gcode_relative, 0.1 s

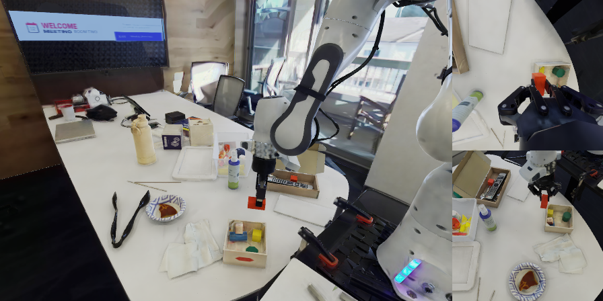R 411 43 141, -7 10 -99, -64 76 12, 30. Camera 36 527 642, 67 -59 -46, -65 -76 2

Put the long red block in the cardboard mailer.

G91 G1 X2.8 Y-25.5 Z0.6 A-0.6 B-0.5 C-0.6 S0.0
